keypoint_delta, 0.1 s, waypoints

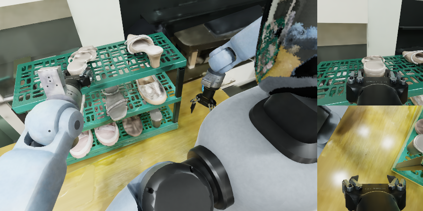R 195 725 556, -17 96 -21, -78 0 63, 83. L -262 393 502, -19 28 94, 98 0 19, 55. Camera 887, 0 75 66, 100 0 0

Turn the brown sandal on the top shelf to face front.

R499500499506500500498500505 L500478501462500492541501507
